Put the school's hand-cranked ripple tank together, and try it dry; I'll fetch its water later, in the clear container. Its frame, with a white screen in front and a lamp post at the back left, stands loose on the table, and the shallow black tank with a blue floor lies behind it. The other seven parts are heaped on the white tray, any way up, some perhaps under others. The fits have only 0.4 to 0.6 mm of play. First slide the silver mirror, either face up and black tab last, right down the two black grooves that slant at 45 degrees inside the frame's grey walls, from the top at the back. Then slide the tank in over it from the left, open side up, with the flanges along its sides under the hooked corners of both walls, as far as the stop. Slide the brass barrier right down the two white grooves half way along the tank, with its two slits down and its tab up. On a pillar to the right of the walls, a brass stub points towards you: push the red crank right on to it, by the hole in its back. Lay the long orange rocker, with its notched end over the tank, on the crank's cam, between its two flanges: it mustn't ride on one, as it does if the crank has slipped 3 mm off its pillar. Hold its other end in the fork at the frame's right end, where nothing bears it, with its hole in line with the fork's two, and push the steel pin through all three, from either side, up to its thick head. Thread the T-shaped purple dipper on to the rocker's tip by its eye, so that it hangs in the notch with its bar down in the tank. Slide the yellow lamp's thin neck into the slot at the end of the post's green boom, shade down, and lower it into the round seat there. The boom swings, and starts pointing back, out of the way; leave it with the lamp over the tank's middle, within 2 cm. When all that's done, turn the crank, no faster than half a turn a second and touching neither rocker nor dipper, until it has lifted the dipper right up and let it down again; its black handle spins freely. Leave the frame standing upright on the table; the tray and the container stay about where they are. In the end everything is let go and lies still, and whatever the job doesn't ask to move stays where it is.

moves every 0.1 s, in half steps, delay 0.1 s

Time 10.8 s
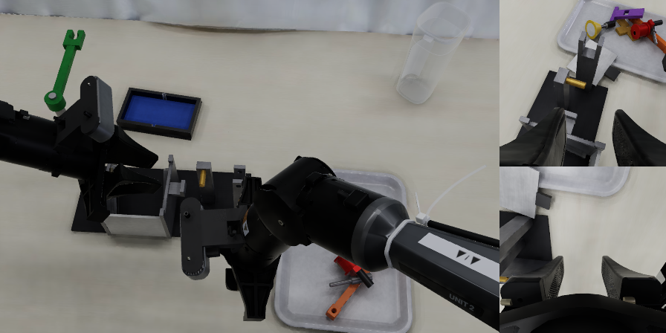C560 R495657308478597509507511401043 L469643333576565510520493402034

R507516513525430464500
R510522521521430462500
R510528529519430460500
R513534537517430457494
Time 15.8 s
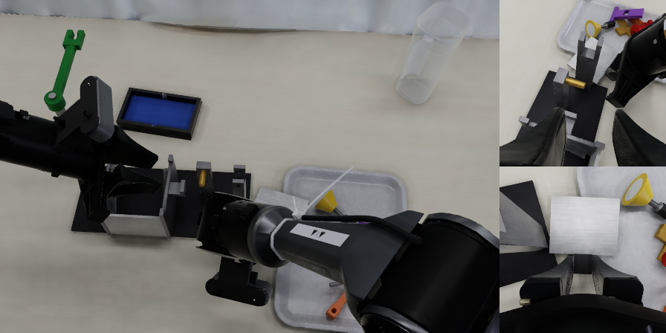C560 R505679326522592533594490467021 L469643333576565510520493402034

R496456426496480504490
R498484392494468500490
R463500385494456504490
R422502396495450512490
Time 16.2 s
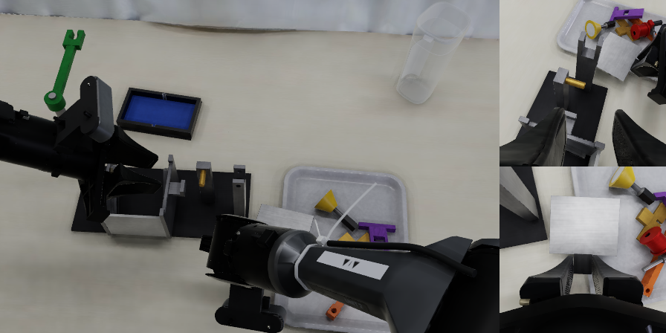C560 R507675313519593532597488478021 L469643333576565510520493402034

R396502420498454520490
R392506432498460524490
R427522458499476518490
R458540479499488510490
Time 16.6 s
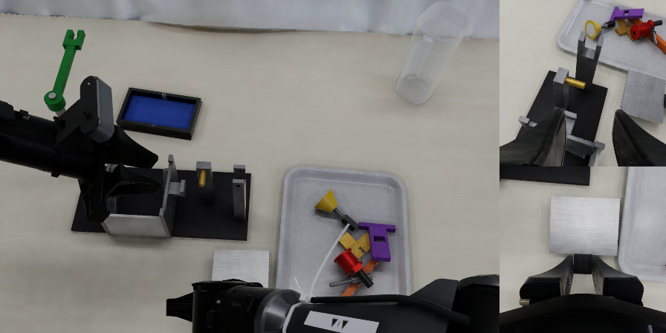C560 R495677300504595532600495500021 L469643333576565510520493402034

R481534493
R488520501
R488504503
R490502503
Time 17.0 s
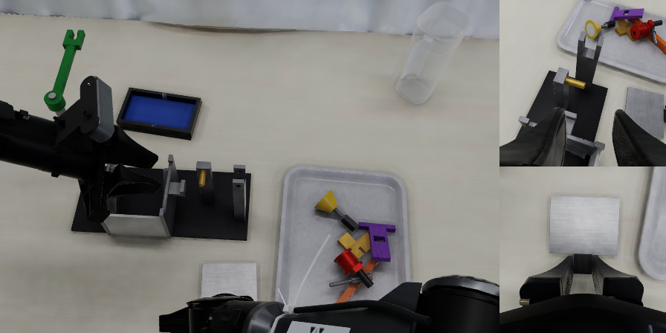C560 R491683297500595531600499505021 L469643333576565510520493402034

R490502501
R492502501
R492500501
R492500499
